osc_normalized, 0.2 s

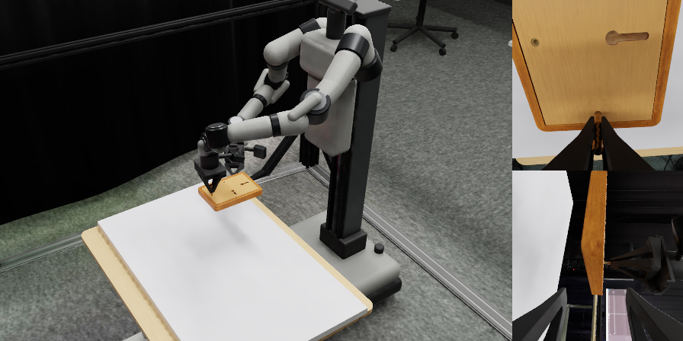R 361 -35 172, 58 81 -5, 3 4 100, 50. L 504 64 202, -1 1 -100, 11 99 1, 6. Camera 1241 1370 1292, -47 -68 -56, -82 57 0

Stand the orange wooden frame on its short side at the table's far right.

[0.002, 0.000, 0.006, 0.001, -0.005, -0.003, -0.11, -0.004, -0.008, -0.004, 0.000, -0.005, -0.001, 1.00]
